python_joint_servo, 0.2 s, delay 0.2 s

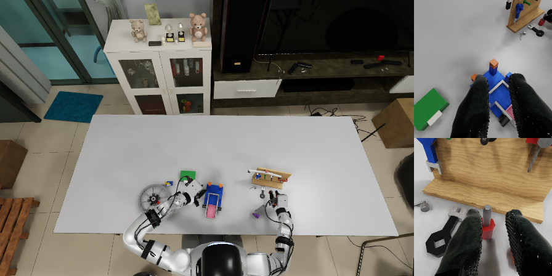R joints 9 -39 -8 24 33 2 24, 323 -326 42, 94 8 -34, 8 -100 0, 21. L joints -83 80 -80 -29 -98 29 2, 299 52 223, 52 -67 -53, -79 -61 0, 18. Camera 28 42 1169, 49 -1 -87, -1 -100 0
right.servo_j([0.149, -0.681, -0.137, 0.419, 0.574, 0.039, 0.427])
right.gripper.move(0.021)
left.servo_j([-1.441, 1.400, -1.392, -0.508, -1.716, 0.500, 0.042])
left.gripper.move(0.018)

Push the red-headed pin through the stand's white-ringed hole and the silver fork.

right.servo_j([0.084, -0.662, -0.106, 0.503, 0.541, 0.014, 0.437])
right.gripper.move(0.018)
